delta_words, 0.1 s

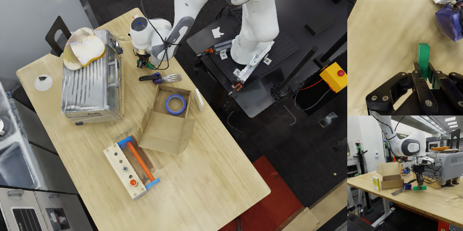R -146 1376 724, -1 100 -1, -35 -2 -93, 15. Camera 1414, 0 95 31, 100 0 0

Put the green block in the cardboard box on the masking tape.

R right 19 up 56 near 11 tipaway 1 ccw 14 tipright 1 close 15
